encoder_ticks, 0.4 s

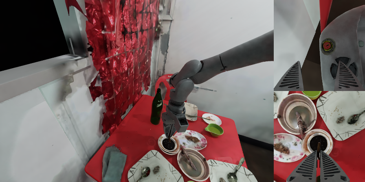R joints 67 -35 -140 -105 -13 34 44, 437 -151 97, 1 0 -100, -15 99 0, 8. L joints 97 6 0 -103 0 45 0, 89 276 -303, 18 5 -98, -7 -100 -6, 119. Base. Camera 46 27 648, 84 0 -54, 0 -100 0
2814,1649,456,856,1897,2435,2553,8,3155,2111,2045,876,2049,2563,2044,119,0,0,2048

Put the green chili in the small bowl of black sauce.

2808,1642,450,827,1880,2403,2552,6,3155,2111,2045,876,2049,2563,2044,119,0,0,2048
